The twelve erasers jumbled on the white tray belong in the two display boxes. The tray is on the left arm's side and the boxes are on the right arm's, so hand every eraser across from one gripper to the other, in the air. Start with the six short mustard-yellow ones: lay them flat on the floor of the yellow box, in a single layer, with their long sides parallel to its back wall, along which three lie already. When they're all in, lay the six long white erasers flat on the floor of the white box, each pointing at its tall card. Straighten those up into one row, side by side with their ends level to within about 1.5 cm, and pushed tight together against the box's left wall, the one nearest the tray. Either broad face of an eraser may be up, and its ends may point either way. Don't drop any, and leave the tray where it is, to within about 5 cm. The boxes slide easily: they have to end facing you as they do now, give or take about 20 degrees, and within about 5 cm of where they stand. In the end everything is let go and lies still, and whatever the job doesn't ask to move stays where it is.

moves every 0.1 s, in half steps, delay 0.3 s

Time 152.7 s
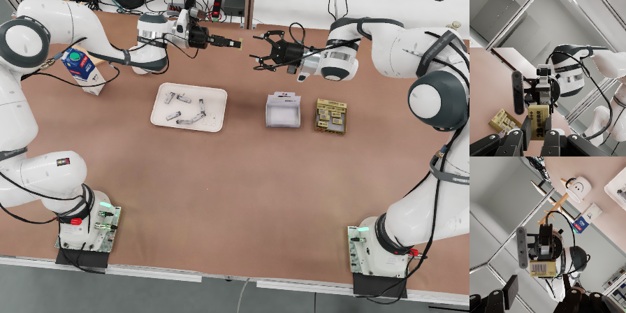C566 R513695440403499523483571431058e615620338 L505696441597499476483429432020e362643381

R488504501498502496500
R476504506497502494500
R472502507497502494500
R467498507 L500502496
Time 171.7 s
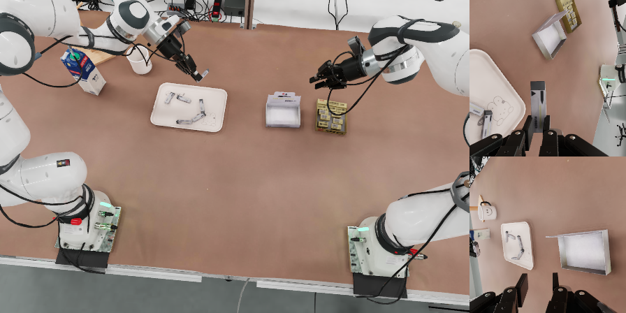C566 R568714417426566513565575487035e625604309 L469719423568559455540420456016e366620363

R400466545521498534500 L575446533486484455490
R402466545521498532500 L574446535488484457490
R402468545521498532500 L576448539490482457490
R400468547523498532500 L576448541492480457490
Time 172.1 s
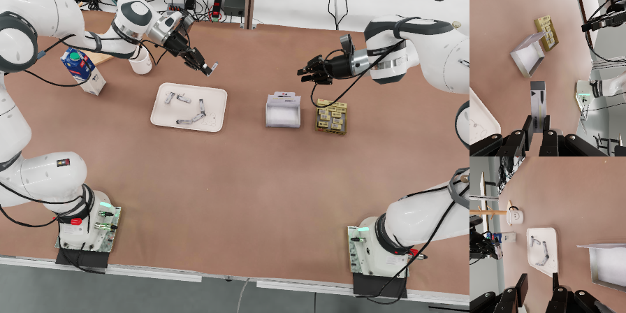C566 R557711422418554519554584492035e624605313 L478714425577545456531412464016e365624367

R402468547523498532500 L574448539492480457490
R402468547523500532500 L570450540494478456490
R400468549525502532500 L566450540494478458490
R404468547525502530500 L562452540494478460490
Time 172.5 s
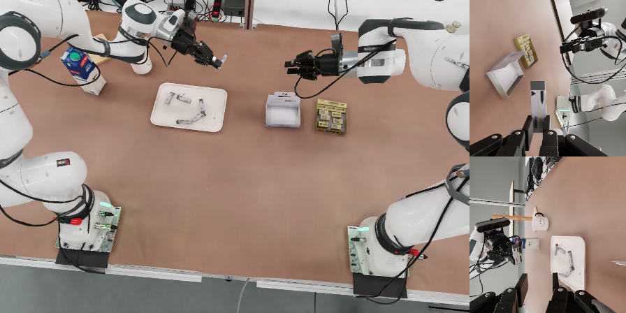C566 R543705427411536527538593501035e621608318 L489707429587528460517406471016e364629372

R406468545525502530500 L556456537497480464490
R412470542522502526500 L547462536497482468490
R421472539520502524500 L539468533497484472490
R433476536518500520500 L531472531500486476490
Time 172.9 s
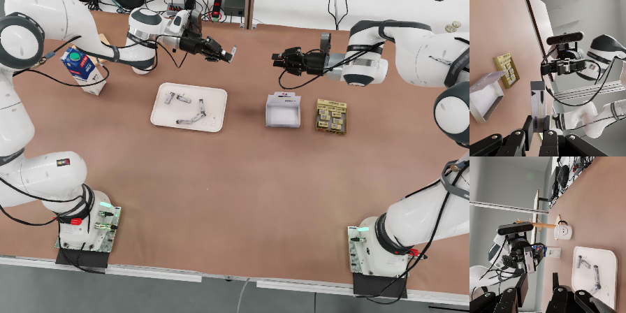C566 R532701432408521532525596508035e619611324 L497702431593515466506404474016e364632375

R450480529515500515500 L522478526500488480490
R458482526513500513500 L516482523501490484490
R462482524513500511500 L512486521501490488490
R462482520513500511500 L512488519499492488490
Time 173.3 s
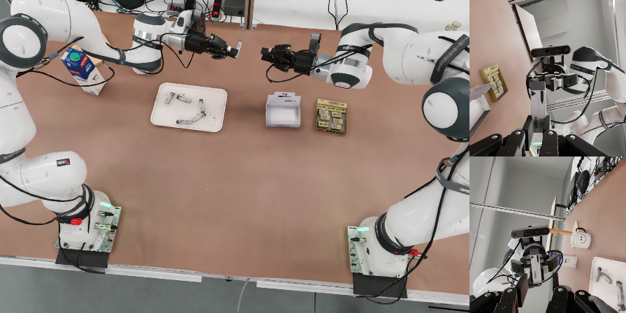C566 R522698436407508535515598516035e616614329 L502698434595505470498403475016e364636377

R461482518511500511500 L510488517499492490490
R461484518511500511500 L510488517499492490490
R461486518511500511500 L509492513501494492490
R463486517511498511500 L505494508501496494490
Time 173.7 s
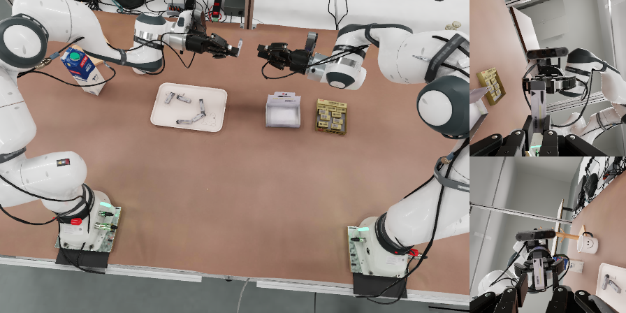C566 R519697438407504537511598519035e615616332 L503698434596504471496403475016e363637378

R467488515511498509500 L500496504
R473490515509498507500 L498498502
R477490512509500505500
R481490510507498505500
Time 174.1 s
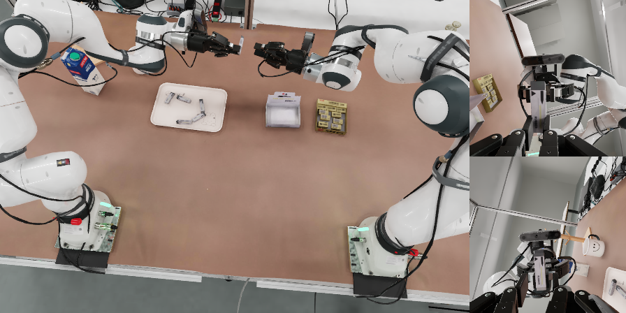C566 R517696439407500537508597521035e615617333 L504697436596500474493403475016e363638379

R481488508506498503500
R481490508506498503500
R483492508506498503500
R489498507
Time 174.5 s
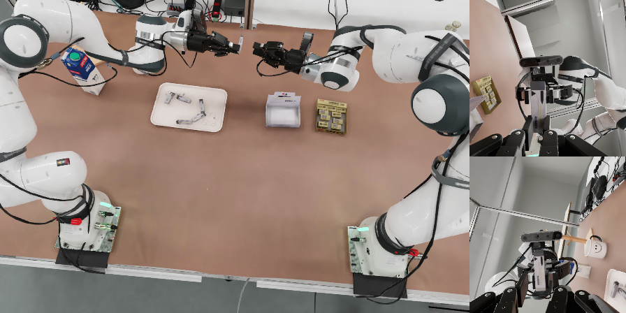C566 R516696440407498537507597522035e614618334 L504696436597500474493403475016e363639379

R494502505
hold
hold
R504496500
